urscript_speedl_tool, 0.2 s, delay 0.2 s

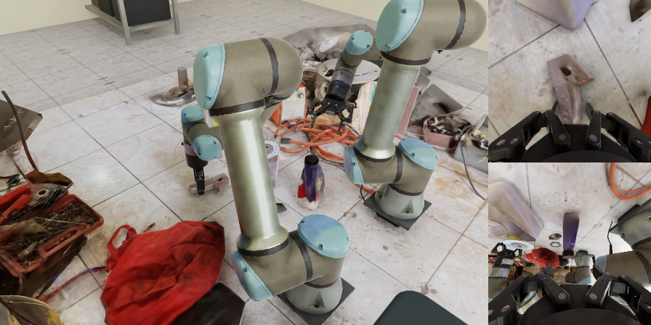R 282 646 1008, -35 55 -76, 90 -3 -43, 88. L -156 867 955, 1 100 0, 21 0 -98, 63. Camera 884, 0 62 79, 100 -1 0

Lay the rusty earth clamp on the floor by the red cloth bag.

speedl(in_tool([0.000, 0.000, 0.000, 0.00, 0.00, 0.00]), a=5) # right
rq_move(0) # right
speedl(in_tool([0.002, 0.001, -0.095, -0.01, -0.04, 0.00]), a=5) # left
rq_move(188) # left
